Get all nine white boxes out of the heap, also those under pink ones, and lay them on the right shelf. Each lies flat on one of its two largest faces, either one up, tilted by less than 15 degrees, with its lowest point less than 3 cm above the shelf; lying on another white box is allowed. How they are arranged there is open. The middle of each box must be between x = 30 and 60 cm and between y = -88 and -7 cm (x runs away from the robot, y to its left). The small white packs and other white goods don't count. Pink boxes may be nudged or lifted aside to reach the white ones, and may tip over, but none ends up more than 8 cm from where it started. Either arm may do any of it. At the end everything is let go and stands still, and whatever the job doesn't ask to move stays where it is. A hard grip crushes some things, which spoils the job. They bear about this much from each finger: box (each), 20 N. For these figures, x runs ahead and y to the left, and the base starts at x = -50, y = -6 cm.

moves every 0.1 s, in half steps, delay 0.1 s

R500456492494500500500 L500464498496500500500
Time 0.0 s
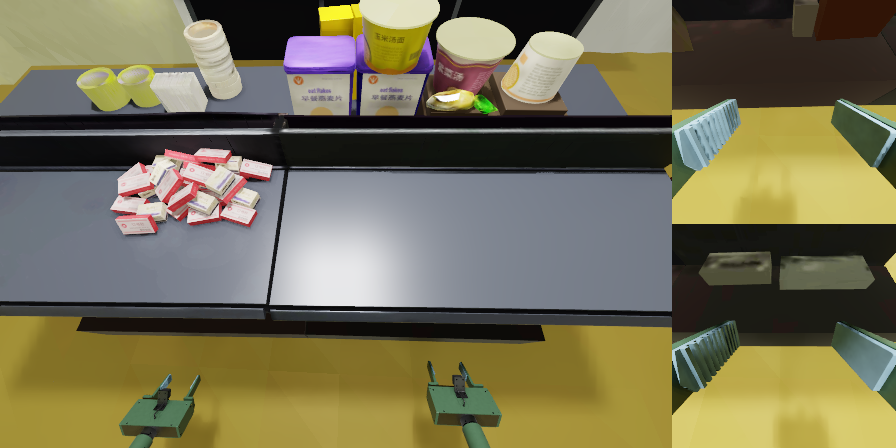C562 R577726248502569573600500497086e580689112 L377741238501569573600502497086e368691102 E500524

R496404486488500500500 L504428498492500498500
R496388488488500500500 L504418502490500498500
R496388488488498500500 L502418502490500500500
R496388486488498500500 L502416500490500500500
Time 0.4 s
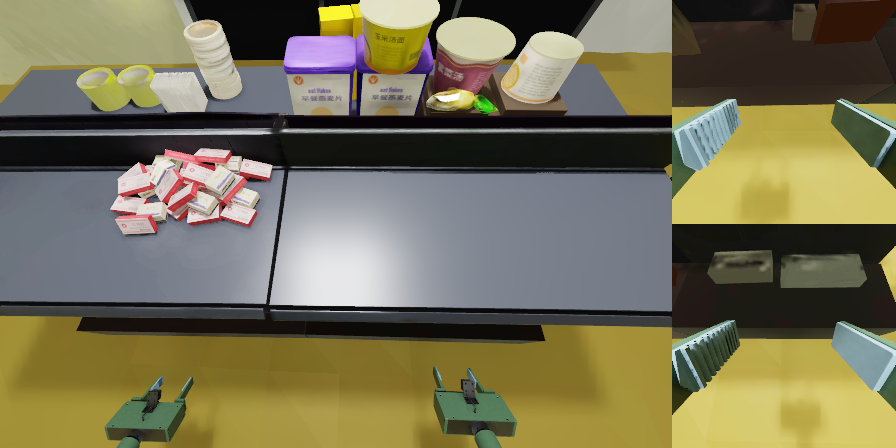C562 R577713244501575566600500497086e581688118 L377730237500573568600502498086e365691106 E500524

R496390486488500500500 L504416502490500498500
R496386488490500500500 L504414502492498498500
R498388488490500500500 L504416502492500498500
R498388486488500500500 L504418502490500498500
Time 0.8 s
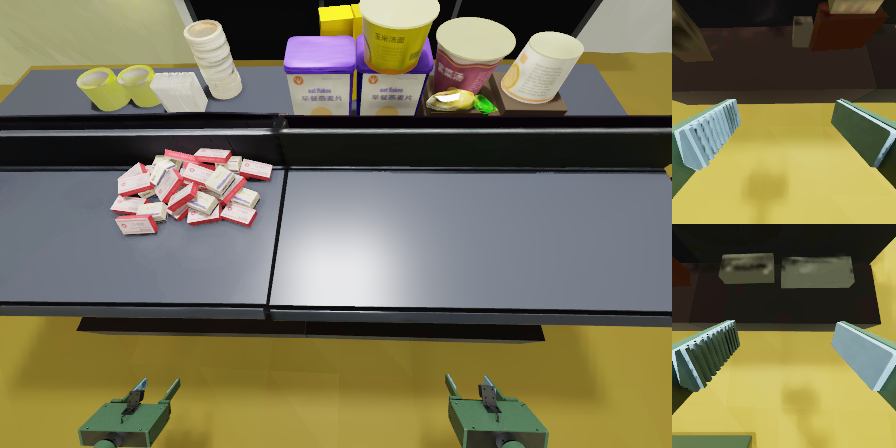C562 R577688239501583556600500498086e583681136 L377710236500579561600502498086e364689118 E500524

R498386486488500500500 L504416502490500498500
R496386488488500500500 L506414502490500498500
R496388486488500500500 L506414502492500500500
R498388486490498500500 L504414502492500500500
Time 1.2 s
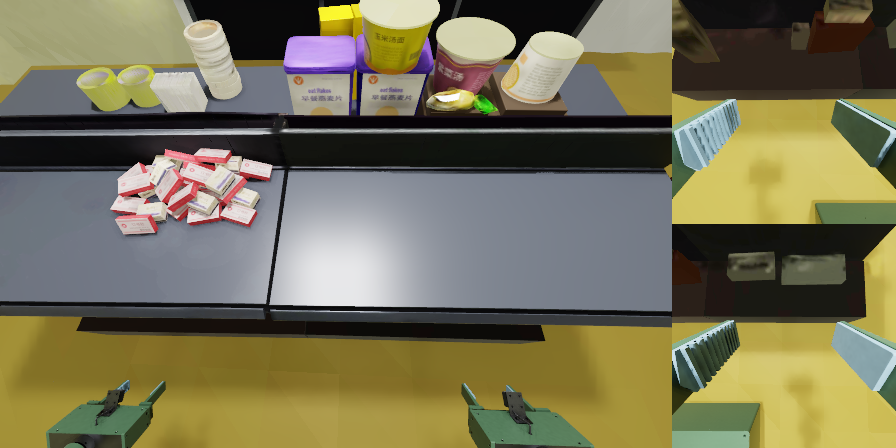C562 R577665235501588547600501498086e586668155 L377693236499584554600502498086e364684133 E500524

R498388486490498500500 L504416502490500498500
R496388490490500498500 L506414504492500498500
R500388494490500498500e681332547 L506414502492500498500
R510400494494498496500e617358534 L506414502490502498500
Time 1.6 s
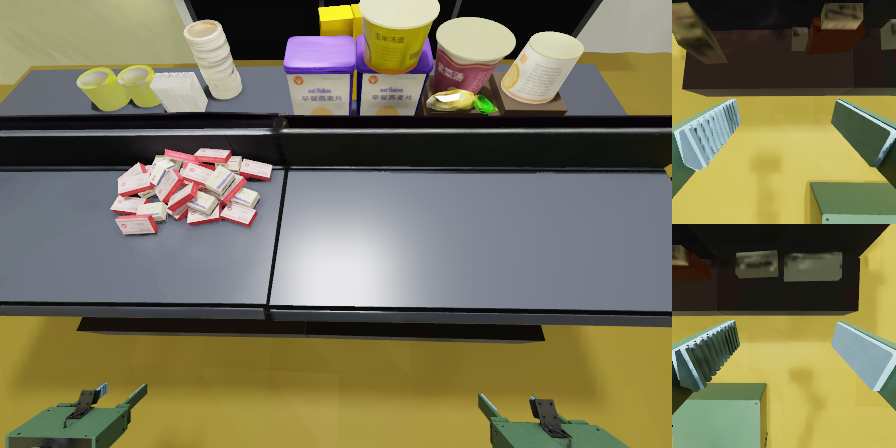C562 R575645233500592540600502497086e597651170 L377677235499587548600502499086e365677148 E500524

R504408500 L506416502490502498500
R500428504 L506412504492500498500
R496438502 L506412500492500498500e491412542
R496442500 L506412500492500498500e483412538
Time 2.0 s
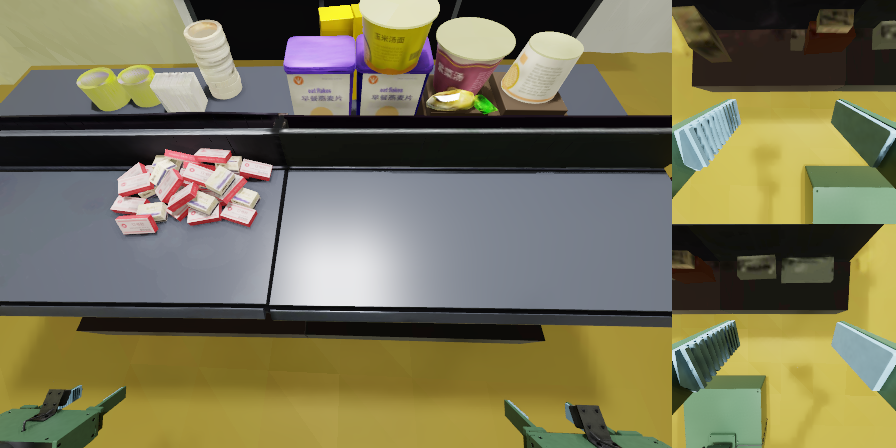C562 R577626232501593537600500497086e612626174 L378657235500591541600501499086e367662163 E500524

R496442500 L504410502494500500500
R496440500 L504410504
R496440500 L504412504
R496440500 L506412502e462416523
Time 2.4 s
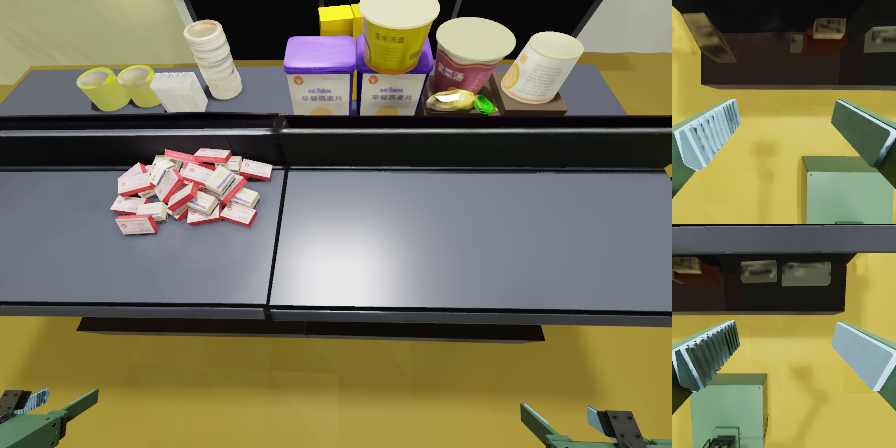C562 R578616232500593537600501497086e613616174 L377640235499593537600501499086e364645170 E500524

R496440500 L506412502e434406521
R496444502502498500500 L502412502
R496462500498500498500 L502448502
R496460500 L504448502e462436503
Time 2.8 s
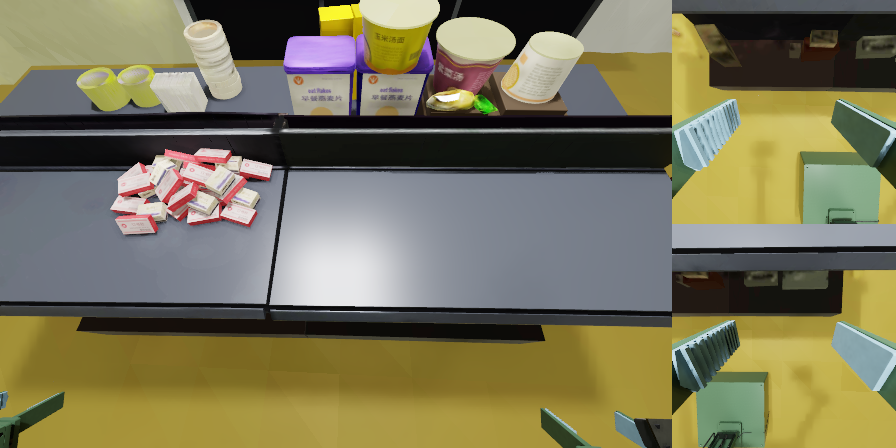C562 R578606232500593537600501497086e613606174 L378623235499593537600501500086e356627175 E500524

R496448502 L504426500e458416515
R496442502 L500412502
R496442500 L504412502
R498442500 L506412502e474408518
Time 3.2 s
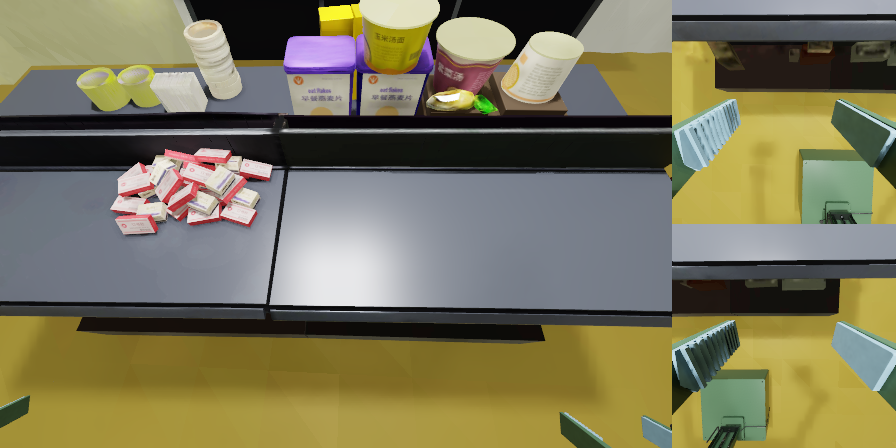C562 R578597232500593536600501497086e613597174 L378609235499593537600501500086e350612177 E500524

R498440500 L506412502e464404517
R496440500 L504412502
R496462500 L502446502
R496484500 L504484502e490480502
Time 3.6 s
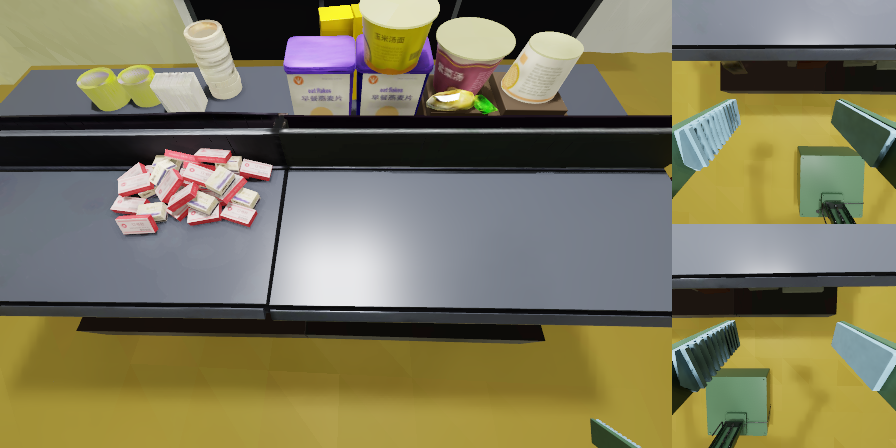C562 R578586232500593537600501497086e613587174 L379592235499593538600501499086e347596180 E500524

R494494502e496506502 L504498500e492494504
R496496502e496510502
R496496500e498510502 L504498500
Re498510502 L504500502
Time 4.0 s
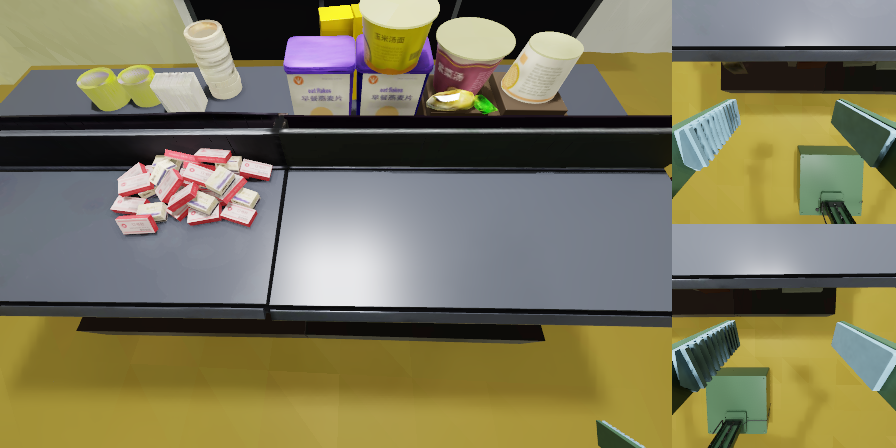C562 R578585232500593536600501497086e613585174 L379591235499593537600501499086e345593180 E500524

Re498510502
Re498510502
Re498510500
B505498499
B509496499
B514494500
B517493500
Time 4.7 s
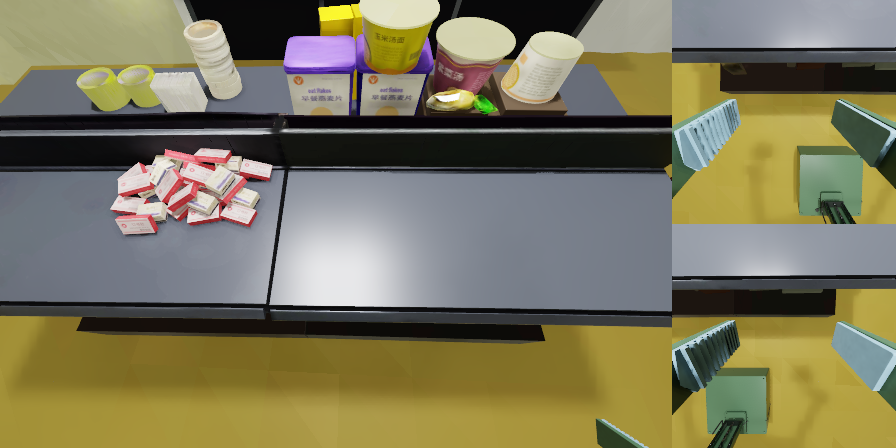C562 R578585233500593537600500497086e613585175 L379591236500593537600501499086e346593181 E500524

B518492500
B518492500
B517492500
B517492500
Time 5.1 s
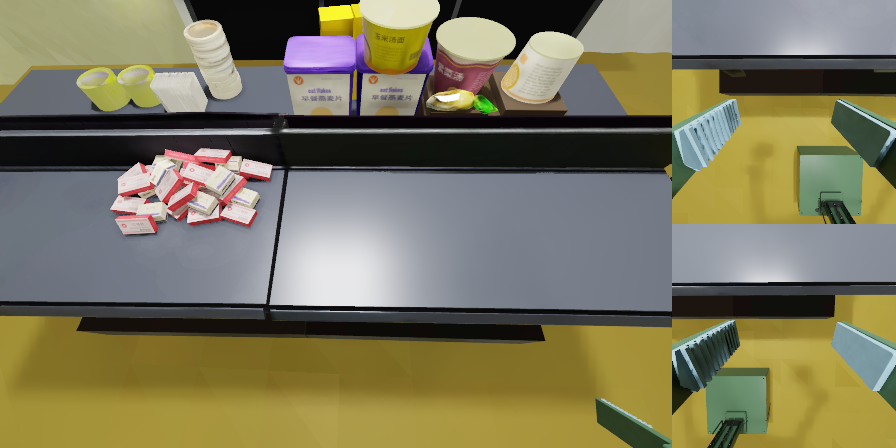C562 R580585237500593537600500497086e615585179 L381591240500593538600501499086e347593184 E500524

B517493500
B518493500
B518493500
B518492500
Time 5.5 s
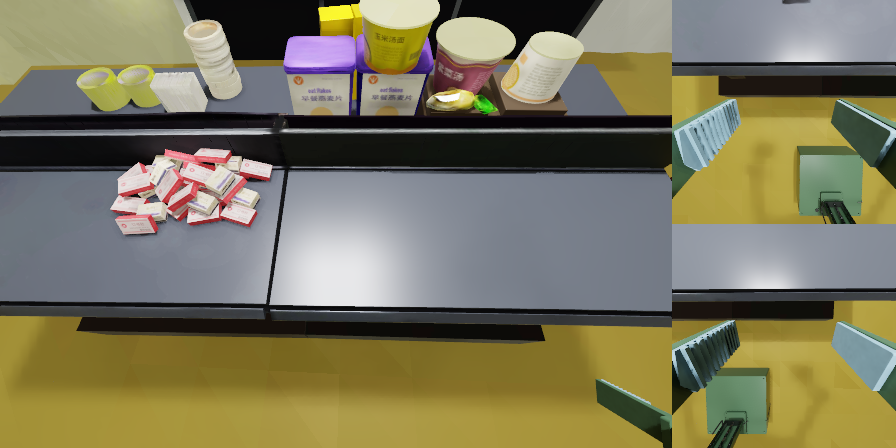C562 R582585242500593537600500497086e617585184 L383591245500593538600501499086e350593189 E500524

B518492500
B517492500
B517492500
B517492500
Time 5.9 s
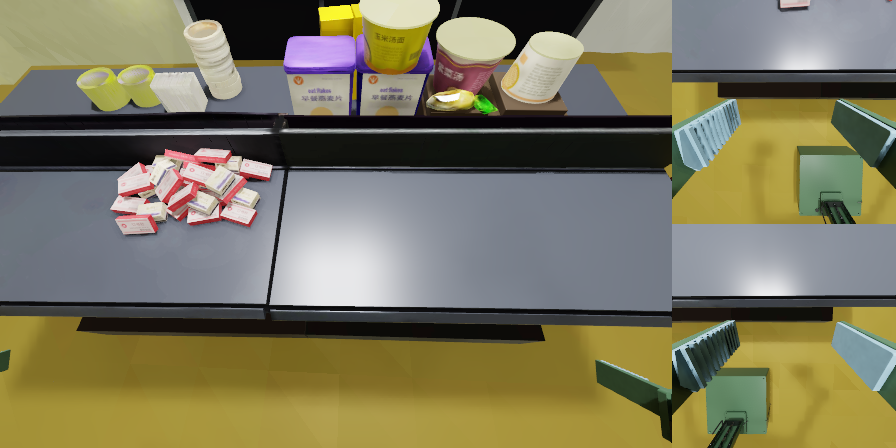C562 R584585246500593537600500497086e619585188 L385591249500593538600501499086e352593194 E500524

B518492500
B518492500
B518492500
B518492500
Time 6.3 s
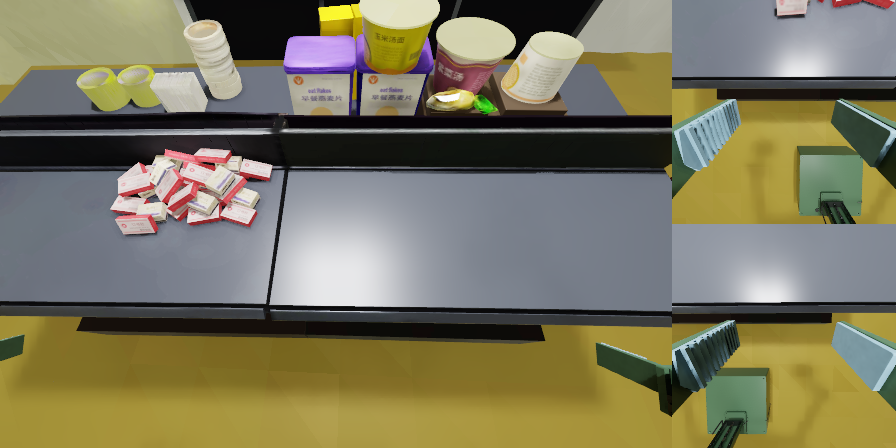C562 R585585250500593537600500497086e621585192 L387591253500593538600501499086e353593198 E500524

B517492500
B517493500
B517493500
B518493500
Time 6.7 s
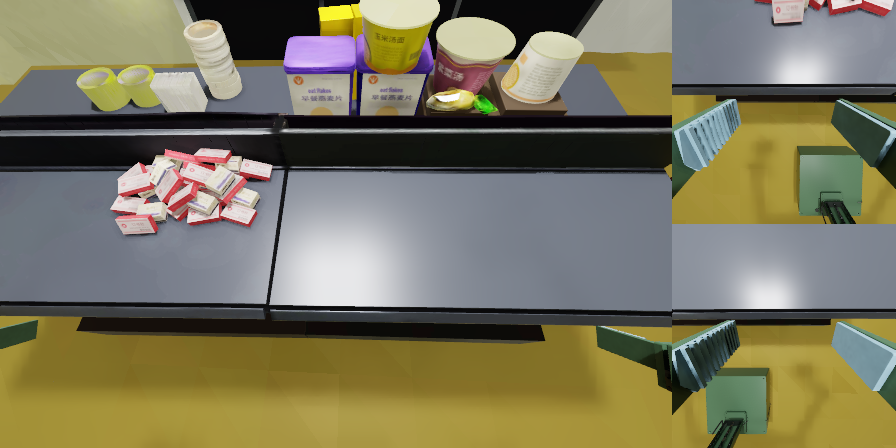C562 R588585255500593537600500497086e623585197 L389591258500593538600501499086e356593203 E500524

B518492500
B518492500
B518492500
B518492500
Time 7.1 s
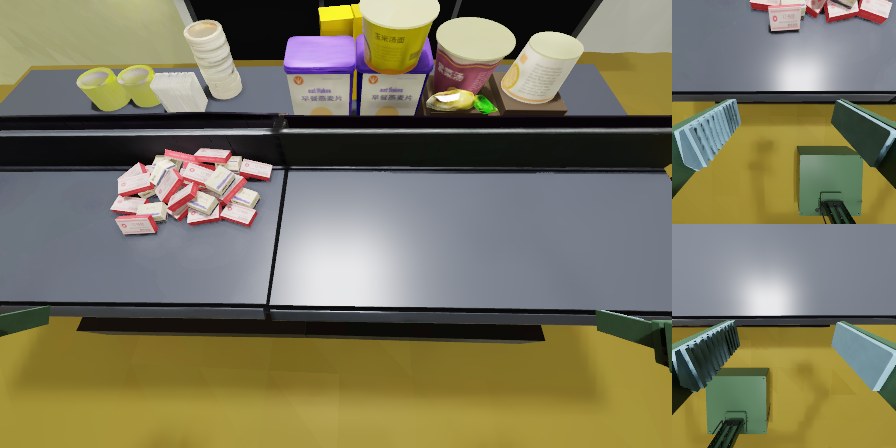C562 R590585260500593537600500497086e625585202 L391591263500593538600501499086e357593207 E500524

B517492500
B517492500
B517492500
B518492500
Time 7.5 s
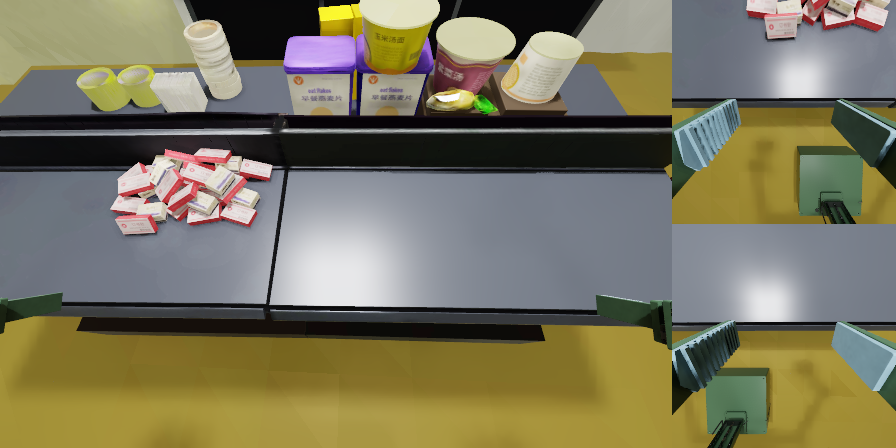C562 R592585264501593537600500497086e627585206 L393591267500593538600501499086e359593212 E500524

B518492500
B518493500
B518493500
B518493500
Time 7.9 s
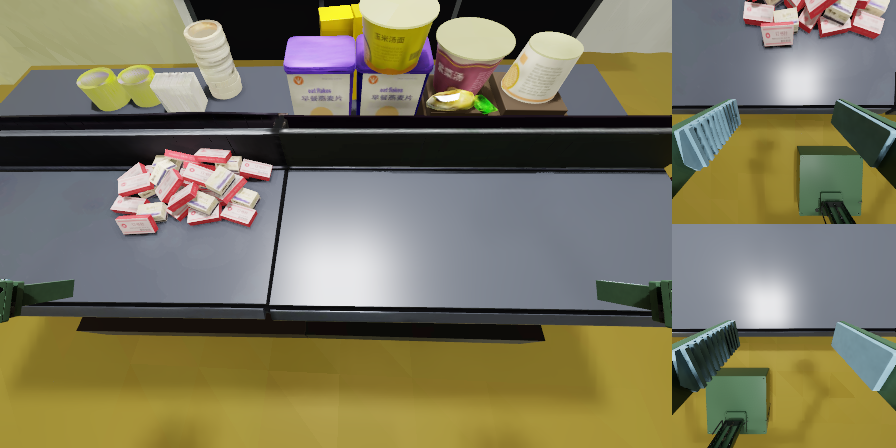C562 R593585268501593537600500497086e629585210 L395591271500593538600501499086e361593216 E500524

B517492500
B517492500
B517492500
B518492500
